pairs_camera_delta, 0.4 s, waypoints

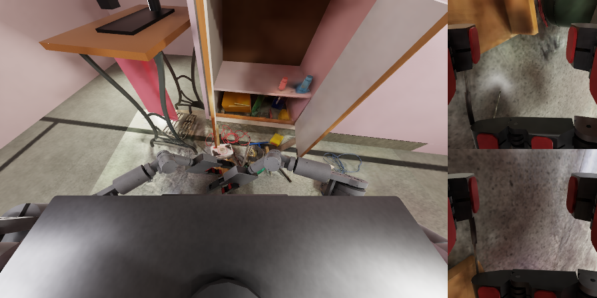R -49 275 827, -64 54 55, -75 -27 -61, 106. L 16 149 902, 67 25 70, 73 -40 -55, 106. Base. Camera 931, 0 -54 -84

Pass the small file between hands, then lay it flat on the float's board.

R: position x=+0 y=+0 z=+0 | L: position x=-1 y=+3 z=+2 rotation rx=-0.7 ry=+0.0 rz=+0.1 | base forward=+9 left=-9 turn_left=+0.0
